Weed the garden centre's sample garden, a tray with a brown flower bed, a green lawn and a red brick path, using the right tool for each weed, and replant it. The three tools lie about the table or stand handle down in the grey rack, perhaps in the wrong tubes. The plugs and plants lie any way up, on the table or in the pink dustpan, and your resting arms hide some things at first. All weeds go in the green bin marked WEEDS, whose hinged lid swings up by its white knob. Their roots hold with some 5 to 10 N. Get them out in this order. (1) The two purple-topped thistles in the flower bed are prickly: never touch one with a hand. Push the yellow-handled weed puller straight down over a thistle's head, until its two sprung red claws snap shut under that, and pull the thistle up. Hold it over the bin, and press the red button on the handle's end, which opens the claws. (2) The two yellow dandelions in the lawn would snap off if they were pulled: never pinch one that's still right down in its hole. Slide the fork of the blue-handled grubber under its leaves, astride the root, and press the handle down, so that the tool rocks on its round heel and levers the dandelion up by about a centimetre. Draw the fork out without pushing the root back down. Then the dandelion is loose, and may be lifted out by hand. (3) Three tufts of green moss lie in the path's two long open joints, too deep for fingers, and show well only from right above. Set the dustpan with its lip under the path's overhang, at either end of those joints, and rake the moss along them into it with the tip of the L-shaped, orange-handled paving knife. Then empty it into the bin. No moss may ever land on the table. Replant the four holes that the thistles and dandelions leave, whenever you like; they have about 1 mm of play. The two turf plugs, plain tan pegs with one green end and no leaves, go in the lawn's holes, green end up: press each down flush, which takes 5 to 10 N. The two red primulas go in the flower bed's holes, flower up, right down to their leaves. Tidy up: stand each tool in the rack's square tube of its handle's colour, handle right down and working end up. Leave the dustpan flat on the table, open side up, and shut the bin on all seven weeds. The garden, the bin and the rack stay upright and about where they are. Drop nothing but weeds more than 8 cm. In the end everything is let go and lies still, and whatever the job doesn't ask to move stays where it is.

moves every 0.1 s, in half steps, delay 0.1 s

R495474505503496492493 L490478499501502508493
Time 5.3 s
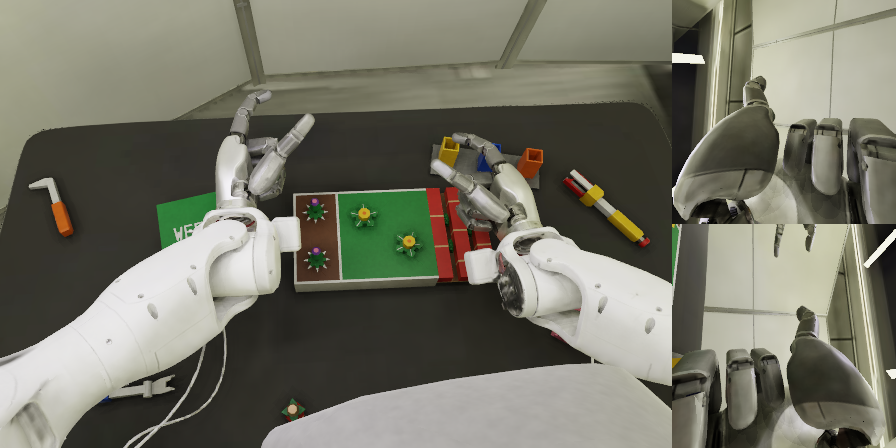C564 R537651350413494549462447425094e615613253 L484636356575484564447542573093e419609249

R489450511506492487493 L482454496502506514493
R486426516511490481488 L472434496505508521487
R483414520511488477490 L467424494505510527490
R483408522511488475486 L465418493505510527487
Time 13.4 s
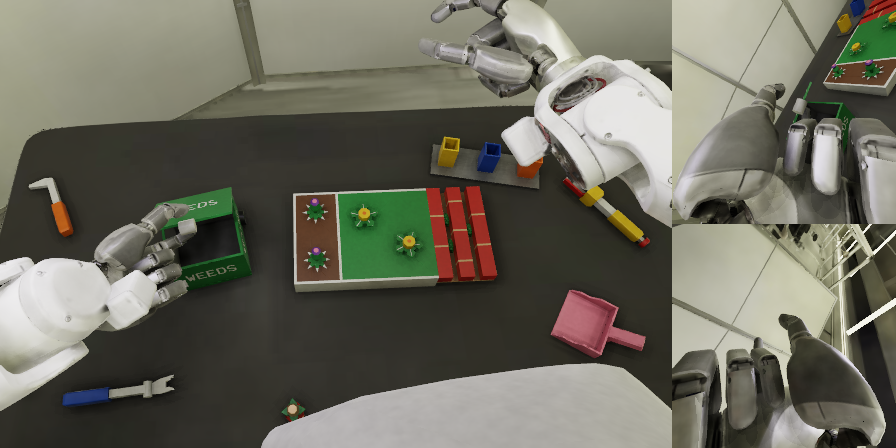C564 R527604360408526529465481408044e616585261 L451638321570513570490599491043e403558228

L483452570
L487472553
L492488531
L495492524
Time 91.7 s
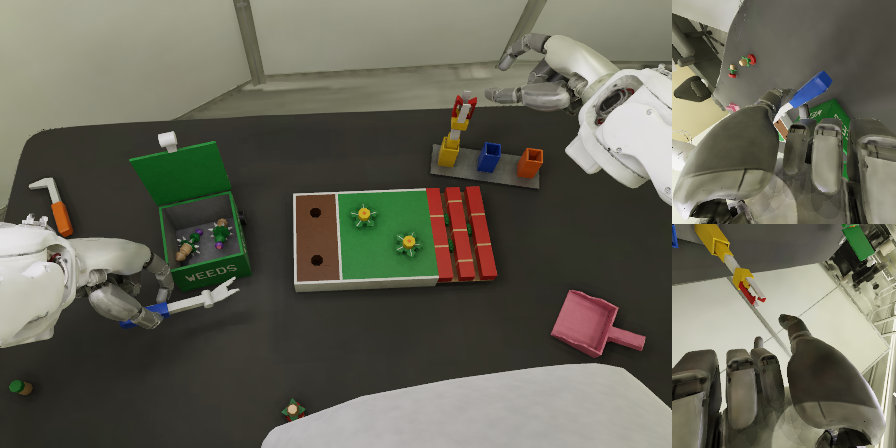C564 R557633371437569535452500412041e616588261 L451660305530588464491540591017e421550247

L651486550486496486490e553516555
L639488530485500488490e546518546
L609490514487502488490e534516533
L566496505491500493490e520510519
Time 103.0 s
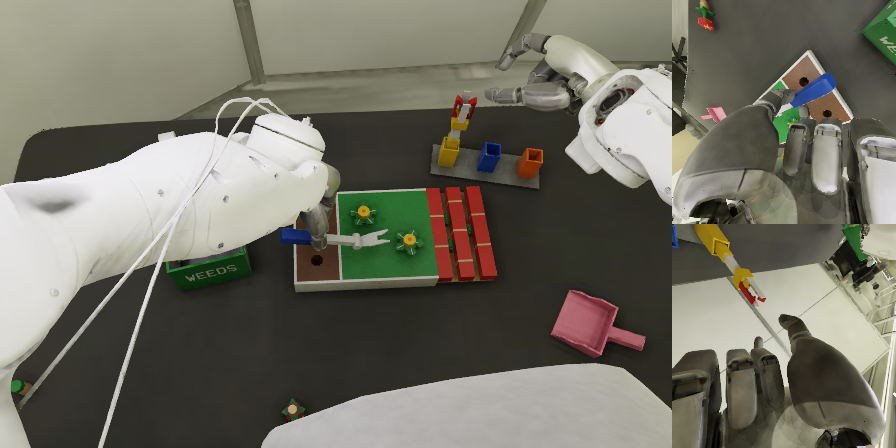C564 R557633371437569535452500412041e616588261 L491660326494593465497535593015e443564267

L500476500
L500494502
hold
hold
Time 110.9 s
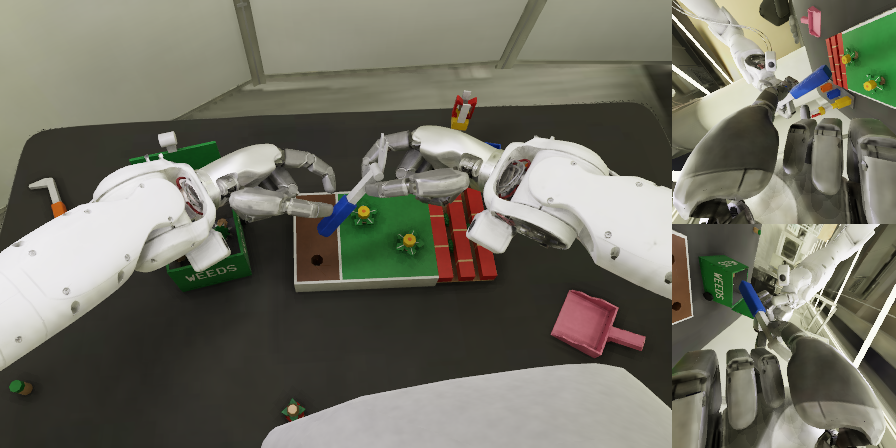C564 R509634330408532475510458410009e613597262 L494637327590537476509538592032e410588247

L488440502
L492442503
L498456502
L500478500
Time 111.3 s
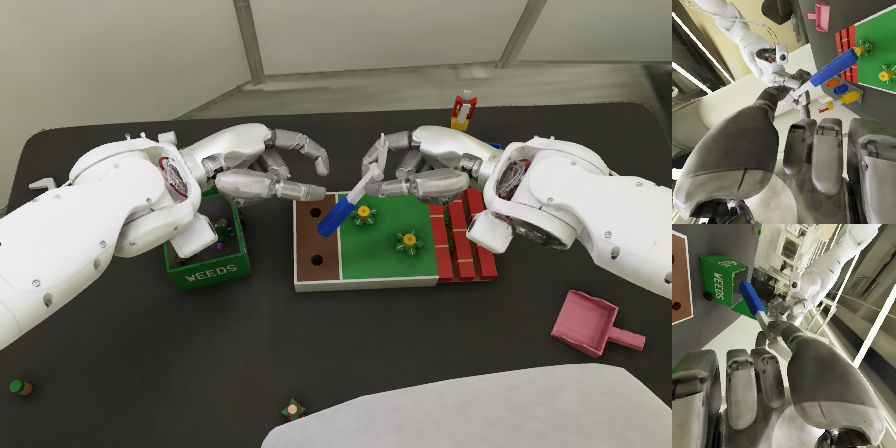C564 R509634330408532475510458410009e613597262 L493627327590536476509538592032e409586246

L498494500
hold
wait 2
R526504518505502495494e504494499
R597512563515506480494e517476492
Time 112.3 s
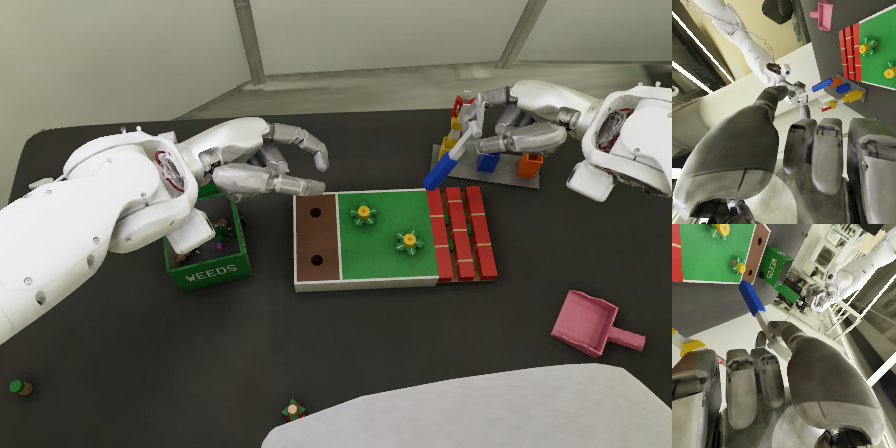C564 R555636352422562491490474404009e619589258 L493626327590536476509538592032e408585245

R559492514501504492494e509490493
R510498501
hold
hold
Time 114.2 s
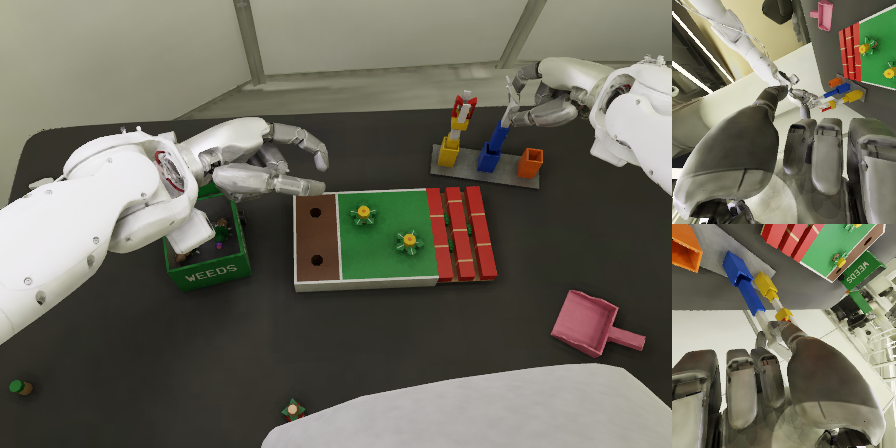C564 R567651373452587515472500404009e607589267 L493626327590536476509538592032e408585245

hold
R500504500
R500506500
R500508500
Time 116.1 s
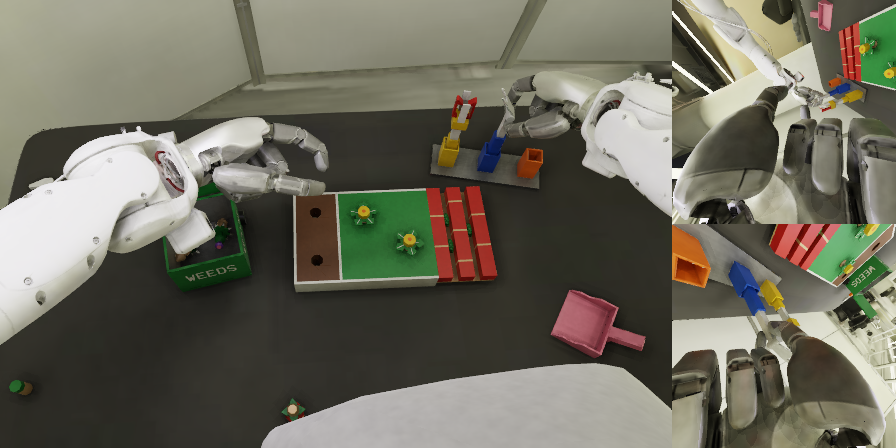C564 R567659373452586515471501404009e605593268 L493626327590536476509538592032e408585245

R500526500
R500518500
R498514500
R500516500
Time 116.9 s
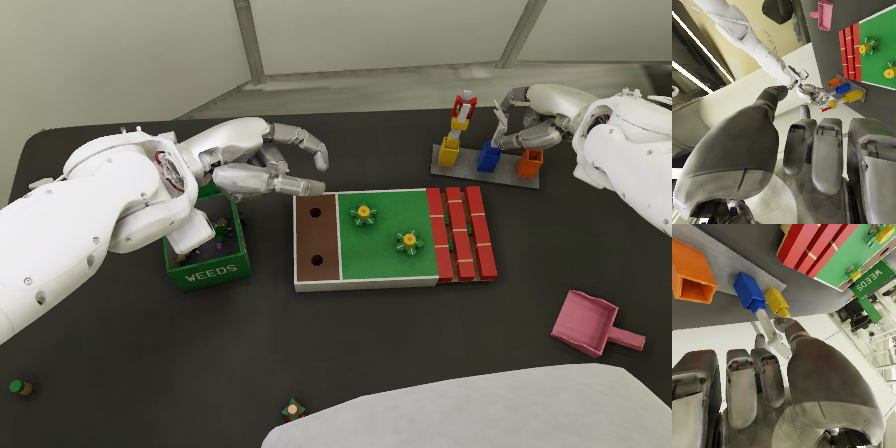C564 R567664373452586516471502404027e604595268 L493626327590536476509538592032e408585245

hold
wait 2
R509482495
R519466492
R523456495
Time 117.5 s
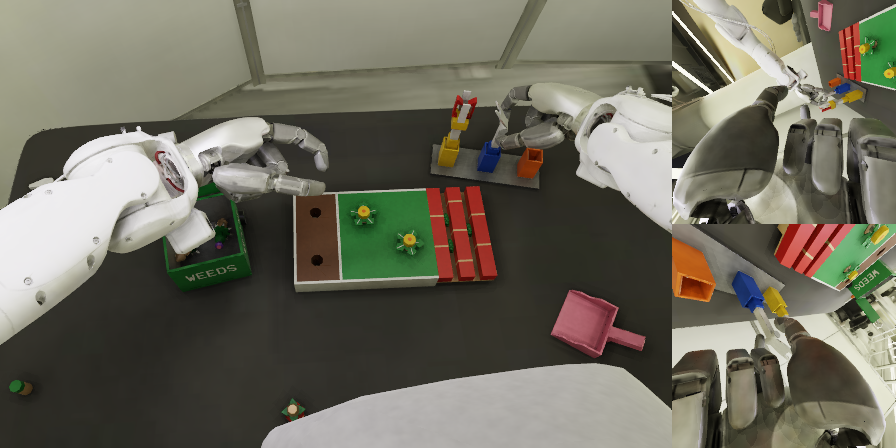C564 R568660372452586516471502404027e606593267 L493626327590536476509538592032e408585245

R519452494
R510436497
R504422501
R502420500
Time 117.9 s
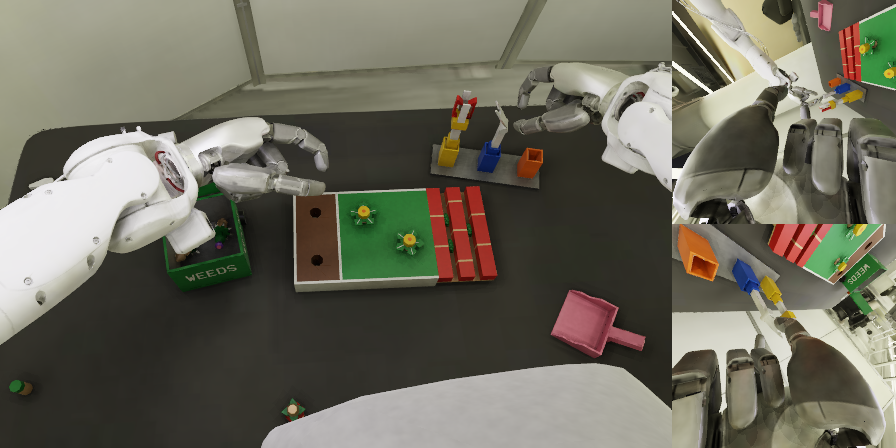C564 R570645371452587516471502404027e612586264 L493626327590536476509538592032e408585245

R502422500
R502440500
R500458500
R500480500
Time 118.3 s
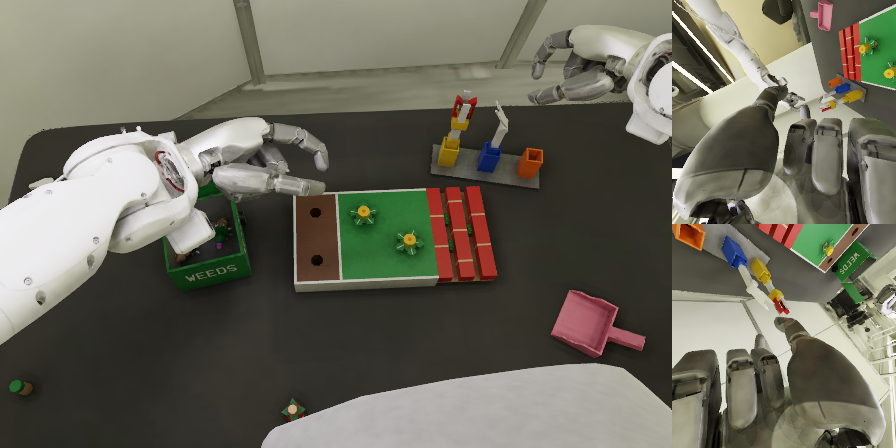C564 R571634371452586516471502404027e614581263 L493626327590536476509538592032e408585245

R500494500
hold
hold
L507518505501500506500e505502507
L522562513505500527500e521502525
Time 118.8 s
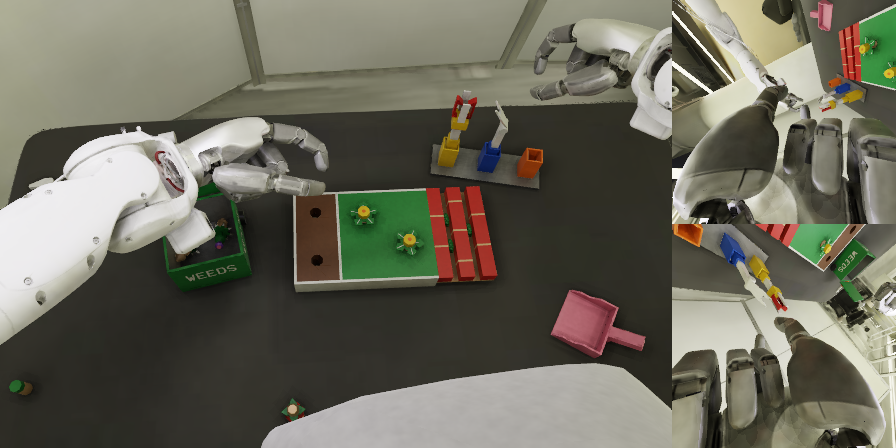C564 R571633371452586516471502404027e614580263 L493627327589538476509538592032e410585247

L536610521509500552500e540504546
L540632531516500565500e559506558
L539630537525500570500e572506564
L537608543532500567500e577504559
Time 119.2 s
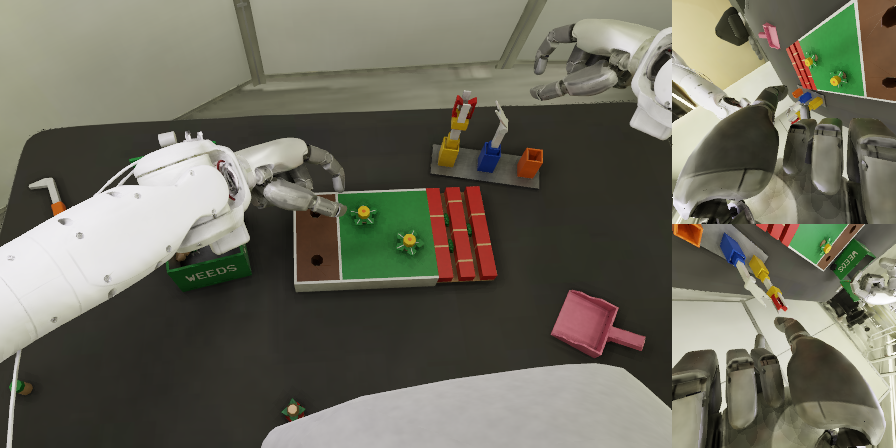C564 R571633371452586516471502404027e614580263 L500654334562577484492526596032e420586257

L535578543535502557500e576504550
L532546536533504541500e562504536
L521522523521502523500e538502519
L509506507507500509500e515500508
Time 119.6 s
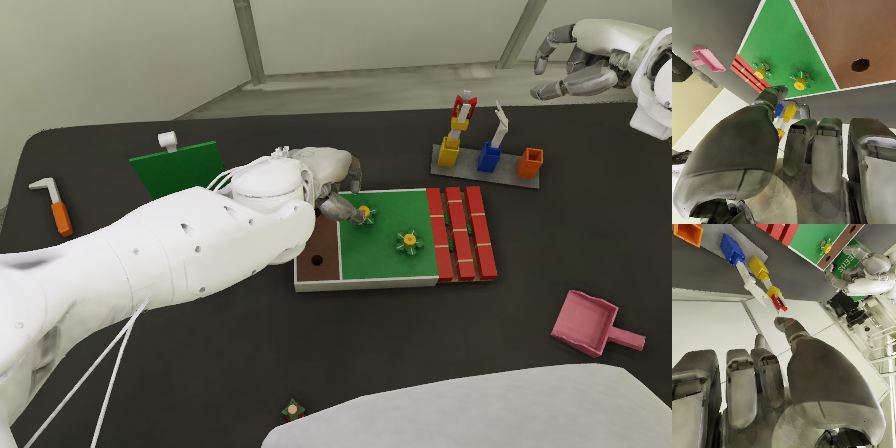C564 R571633371452586516471502404027e614580263 L506665342534594503489501599032e432587265

hold
hold
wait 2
L504510501
L508520501
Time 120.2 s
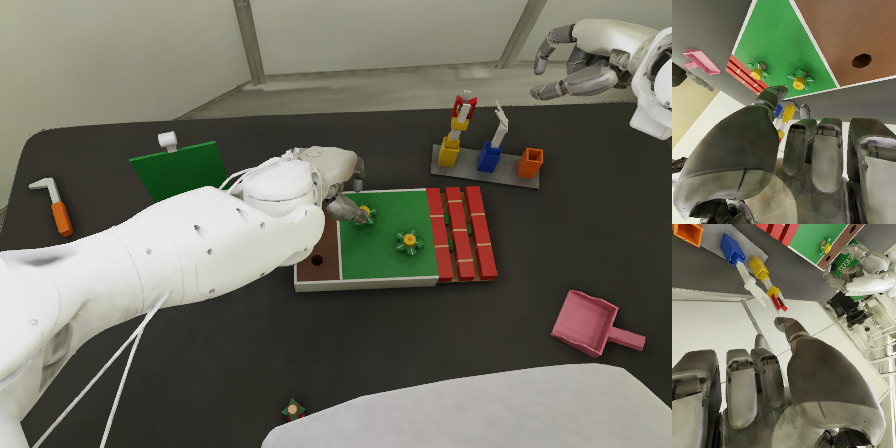C564 R571633371452586516471502404027e614580263 L507666342534594503489501599032e434588266

L510526501
L510524501
L510524499500502500505
L510522499500502498505
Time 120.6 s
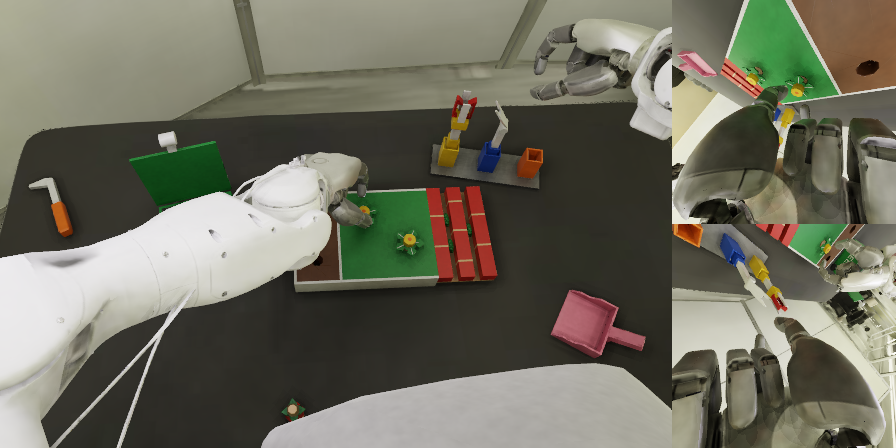C564 R571633371452586516471502404027e614580263 L508671342533594503489501599034e437590266

L506516499500500498486
L502510498500500500485
L500504500500500500472
L500502500500500500478
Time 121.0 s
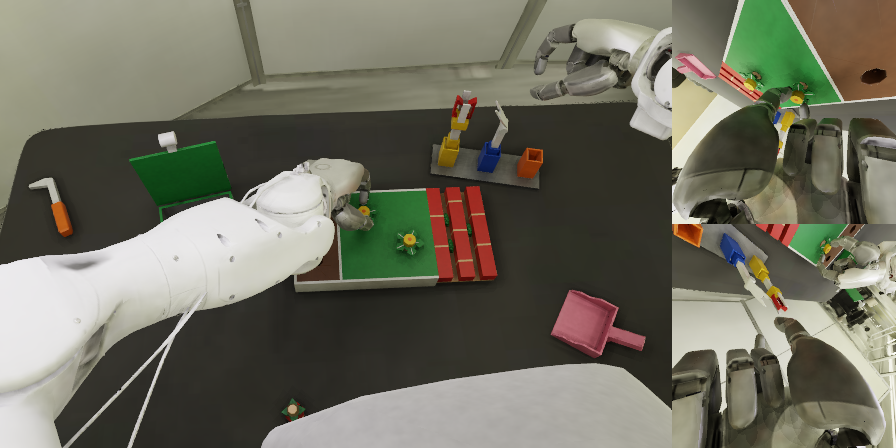C564 R571633371452586516471502404027e614580263 L509673342534594503489501599015e438592267

L500500500500500500487
L500500500500500500487
L500500500500500500487
L500480500
L500460500
L498442498e486456498
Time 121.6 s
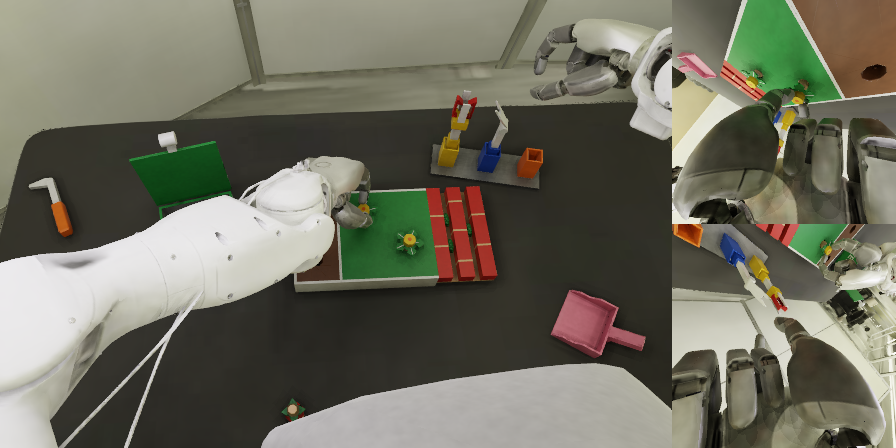C564 R571633371452586516471502404027e614580263 L509669342534594503489501599015e436589266

L497430494e482448496
L493422479
L487420464
L483418459
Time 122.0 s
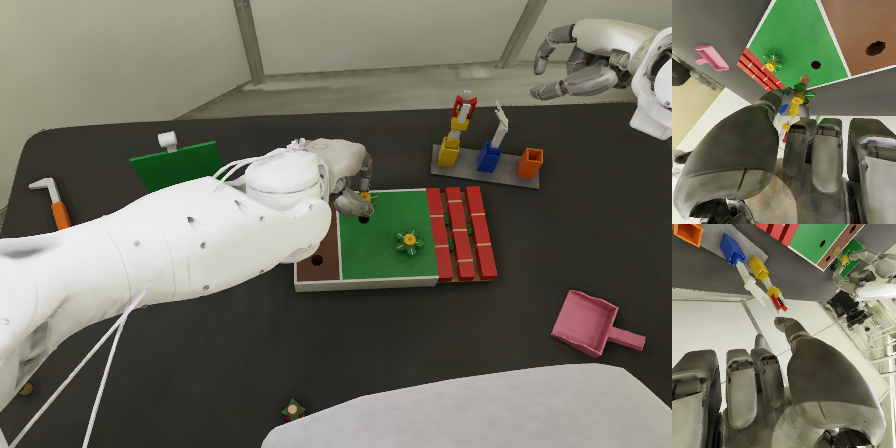C564 R571633371452586516471502404027e614580263 L508653337534594503489501599015e430578263

L482418455
L484422455e466438465
L485424458e472438466
L488440472
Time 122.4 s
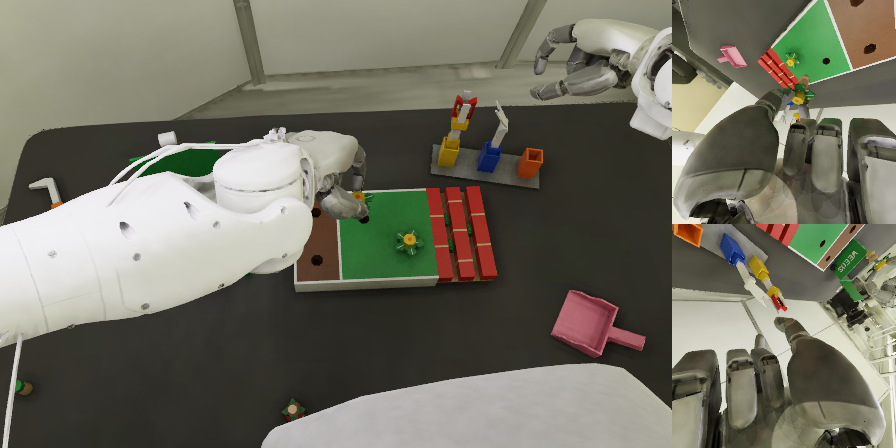C564 R571633371452586516471502404027e614580263 L505636327534594503489501599015e422568257

L490462481
L495482489
L498494498e504484499
Le506486501
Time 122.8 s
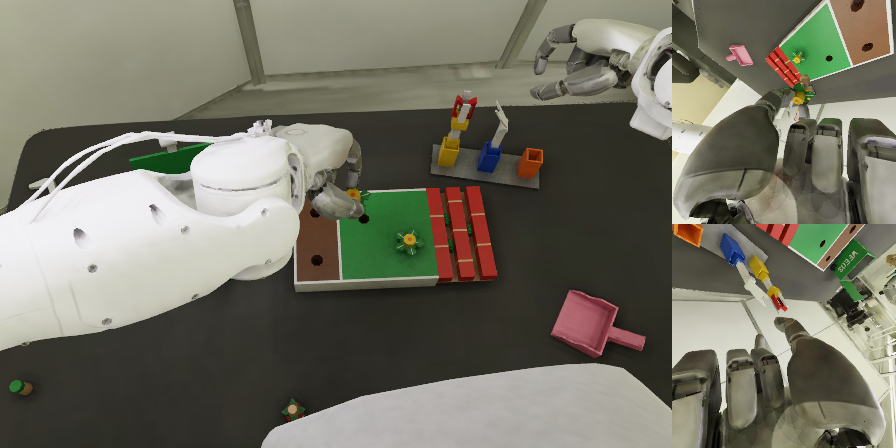C564 R571633371452586516471502404027e614580263 L503631324534594503489501599015e420564253

hold
hold
hold
L486476500503500496490
L467452502505500495490
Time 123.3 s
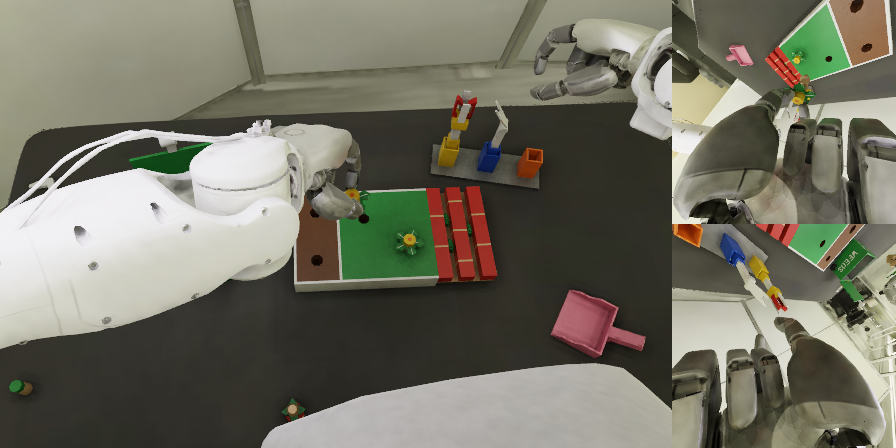C564 R571633371452586516471502404027e614580263 L502629324535594503489500599015e419562252

L465452504507498495490
L472460500505498495490e484476472
L484480500e496478483
L496494501
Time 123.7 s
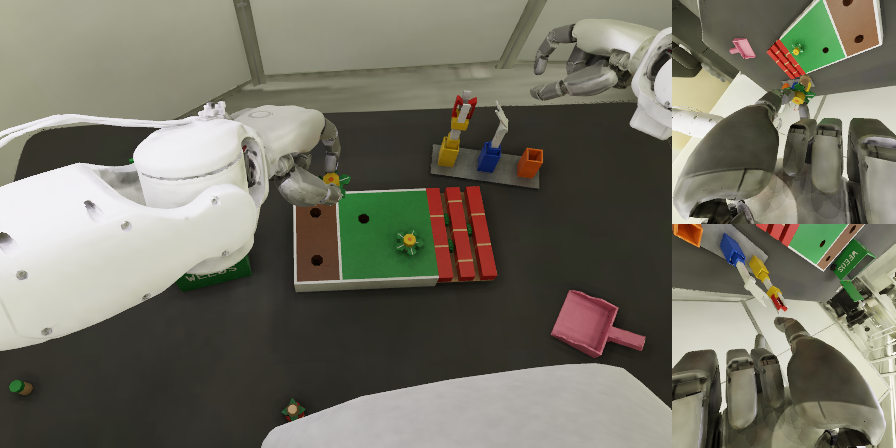C564 R571633371452586516471502404027e614580263 L496621325538592507488497599015e415559246

hold
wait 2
L489506507e496506499
L459522523502500498490e483524494
L416548537504500497490e468544484
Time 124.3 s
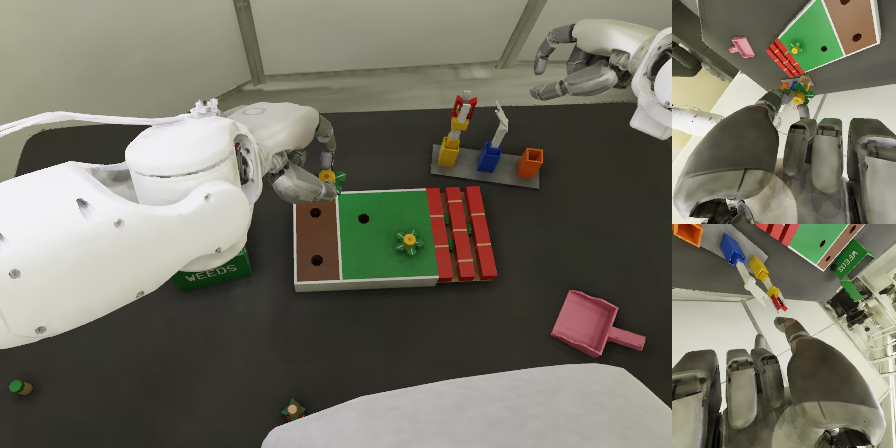C564 R571633371452586516471502404027e614580263 L490624328539592508489496599015e411563244

L376576536e457558472
L346602520e455564462
L333616496495498505490e458560454
L340616473491500509490e464550453
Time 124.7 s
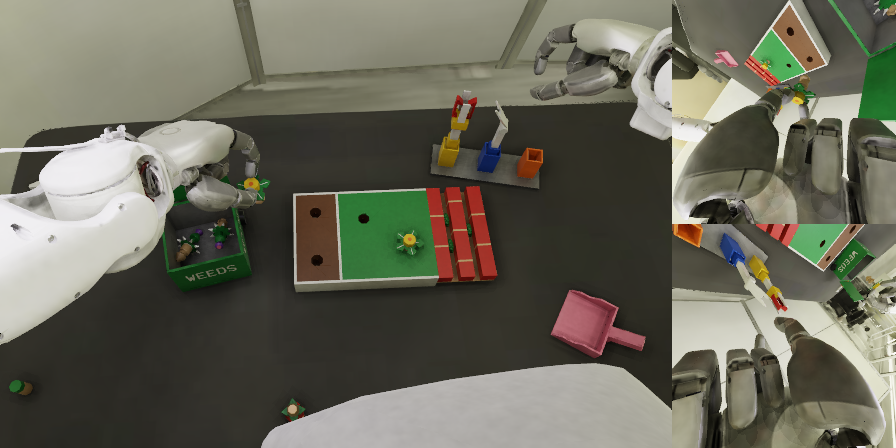C564 R571633371452586516471502404027e614580263 L462643331538592508489496599015e405572238

L368596461491500509490e473538458
L418562467493500507490e484520472
L470524486e495508489
L494504497
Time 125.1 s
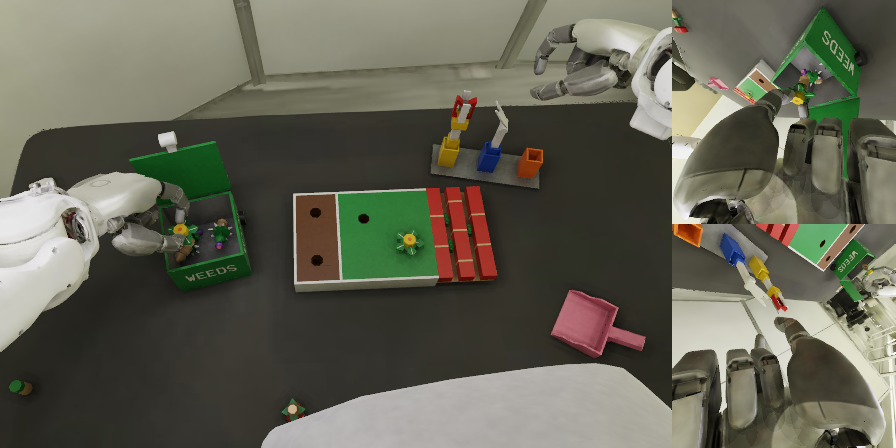C564 R571633371452586516471502404027e614580263 L443657326534594503489500599015e400578232

hold
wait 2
L500514498
L500524500
L500522500
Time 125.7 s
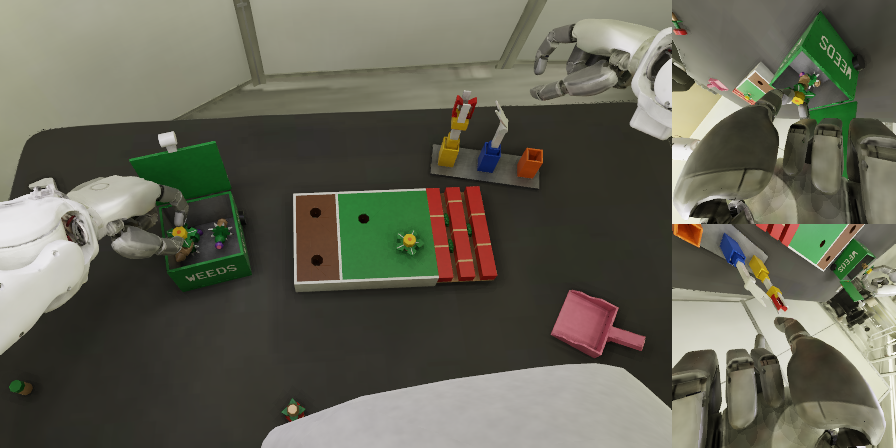C564 R571633371452586516471502404027e614580263 L443659325534594503489500599015e400579232

L500510500500500500525
L500502500500500500525
L500500500500500500519
hold
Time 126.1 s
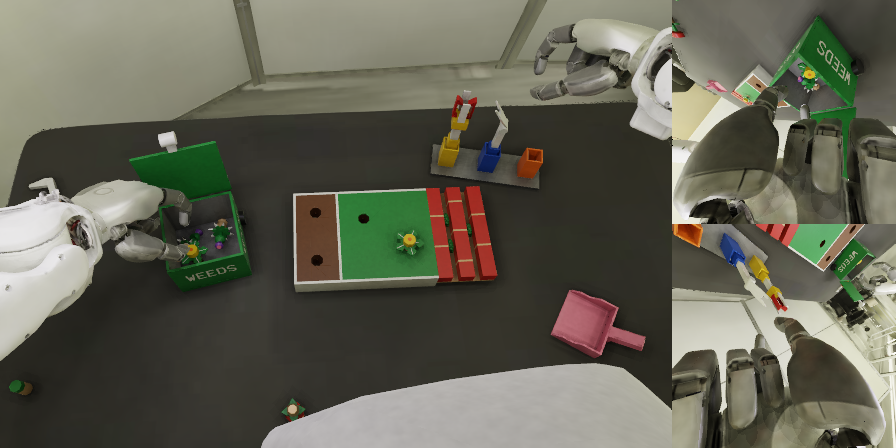C564 R571633371452586516471502404027e614580263 L443661325534594503489501599034e401580233

hold
hold
hold
hold
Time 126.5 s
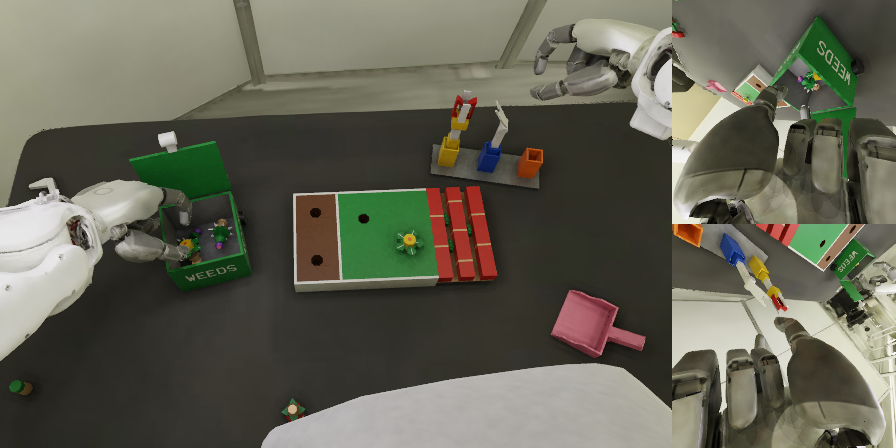C564 R571633371452586516471502404027e614580263 L443661325534594503489501599035e400579232

hold
L500480500
L500462500
L500450502
L498448500
L498458502
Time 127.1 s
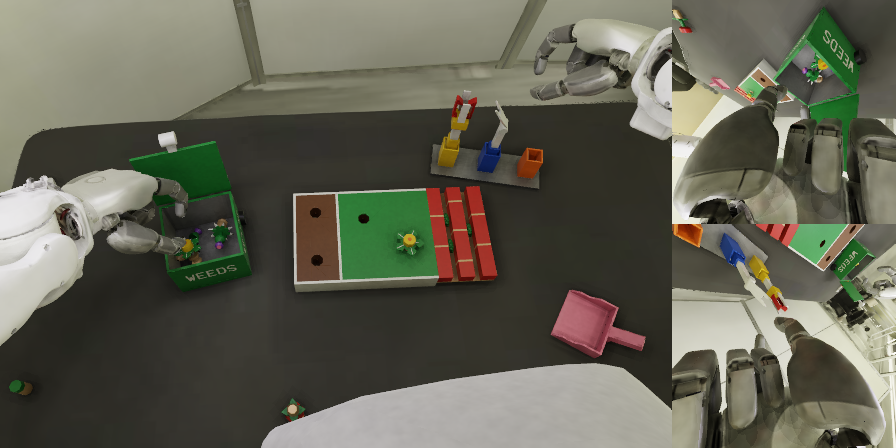C564 R571633371452586516471502404027e614580263 L443651325534594503489501599035e399577230

L498470502
L500484500
L500496500
hold
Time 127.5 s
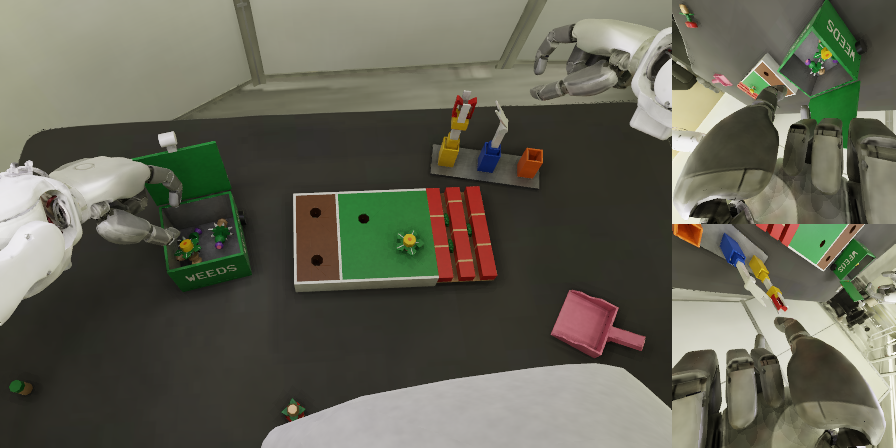C564 R571633371452586516471502404027e614580263 L443647325534594503489500599035e399576228

hold
L518474500500504502500
L536446503501510504500
L550428505501514506500
L556420503501516508500
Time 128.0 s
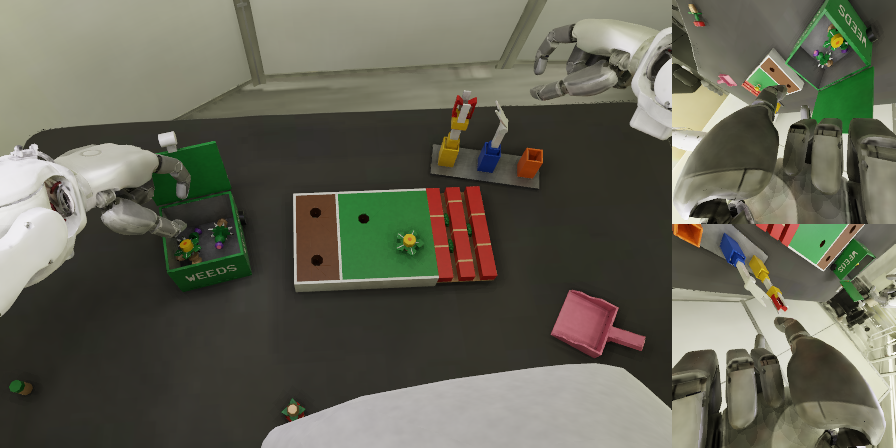C564 R571633371452586516471502404027e614580263 L450638326531595501496500600035e399574229

L544434504501514506500
L530454504501508504500
L516478502
L506494501
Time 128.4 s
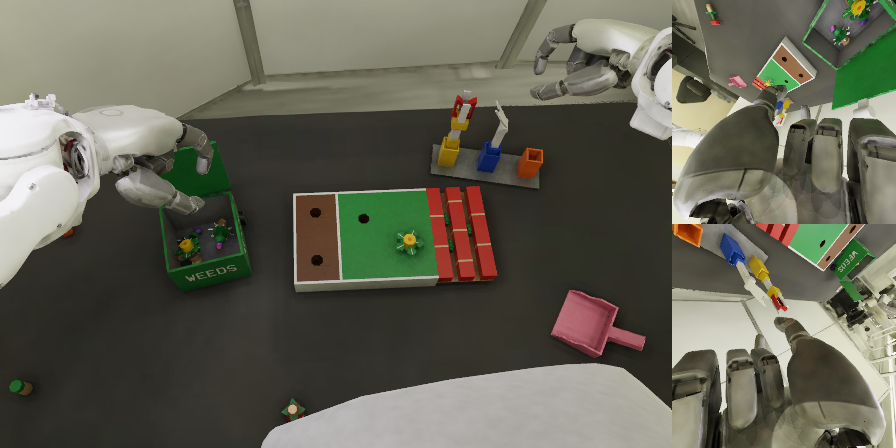C564 R571633371452586516471502404027e614580263 L457627327528596500503499600035e401570231

hold
hold
L505506505e503500508
L524520515499504504500e514502528
L553540529501506506500e529506554
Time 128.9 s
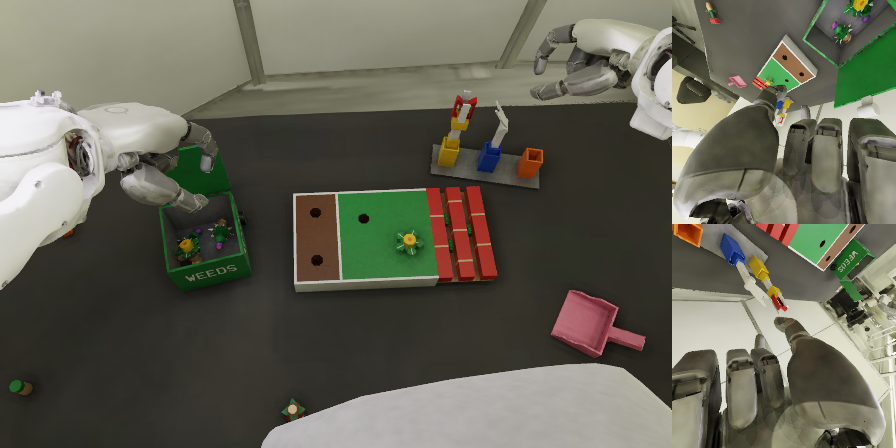C564 R571633371452586516471502404027e614580263 L459629328527596499504500600035e403571235

L582560539501506506500e545514574
L610574537499508504500e559528588
L638586528500510500500e571544590
L656592512501512496500e582556585
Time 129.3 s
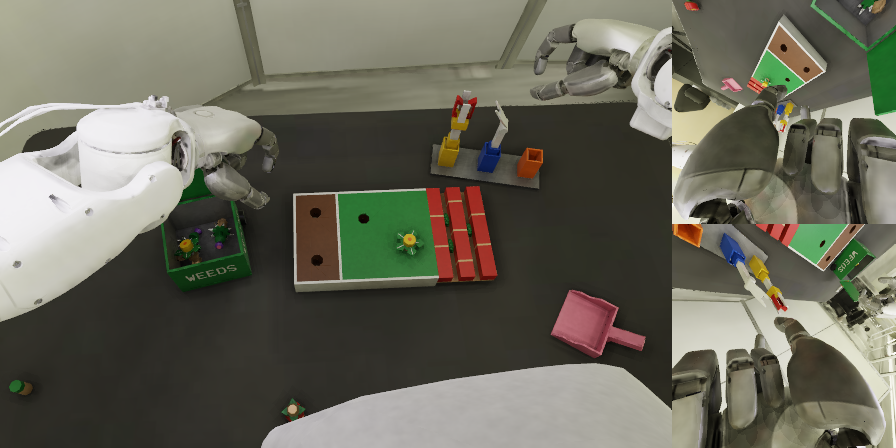C564 R571633371452586516471502404027e614580263 L482644336524597499509499600035e415577251

L664592495499510494500e585566572
L660584483497508490500e585570558
L645570473496506487500e577564540
L611550472495504489500e559550524
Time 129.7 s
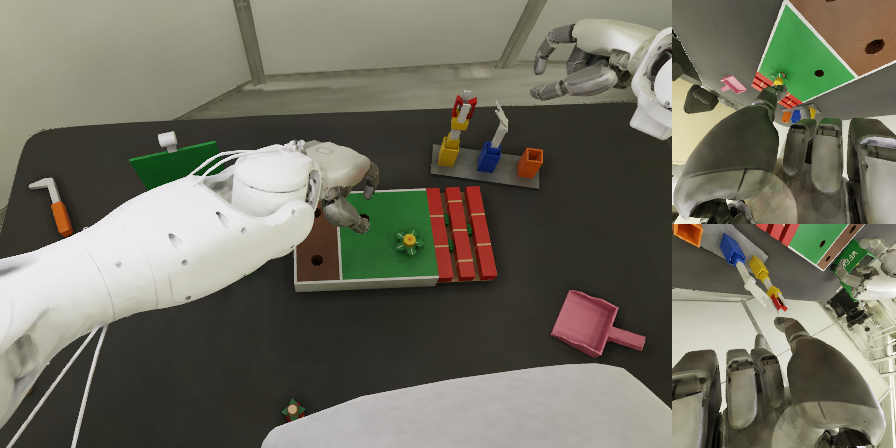C564 R571633371452586516471502404028e614580263 L515662333531595496515500599035e430589263

L567528481497502494500e537532513
L525510493e514512504
L504500501
hold
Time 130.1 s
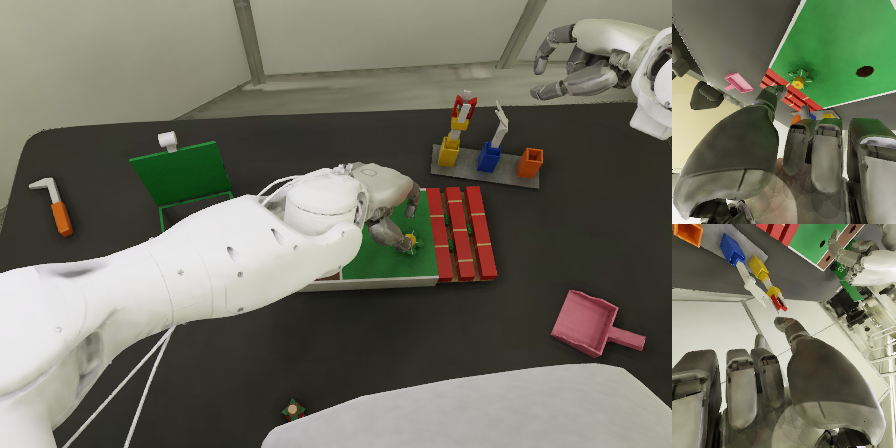C564 R571633371452586516471502404028e614580263 L524665331534594494515501599035e437594266

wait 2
L504512499
L508522499
L508524497
L508524497
